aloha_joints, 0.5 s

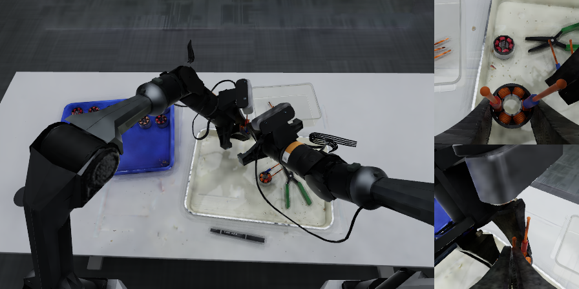R joints 29 90 -33 -9 -29 7, 345 -68 165, 74 51 -44, 57 -82 0, 0. L joints -26 123 -94 -44 54 82, 374 -51 112, -2 -62 -79, -100 1 2, 34. Camera -7 -8 718, 49 3 -87, 1 -100 -3
[-0.461, 2.141, -1.645, -0.775, 0.946, 1.429, 0.34, 0.505, 1.564, -0.570, -0.159, -0.511, 0.116, 0.00]

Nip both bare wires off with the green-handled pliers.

[-0.461, 2.141, -1.645, -0.776, 0.946, 1.429, 0.00, 0.502, 1.493, -0.446, -0.052, -0.478, 0.053, 0.00]
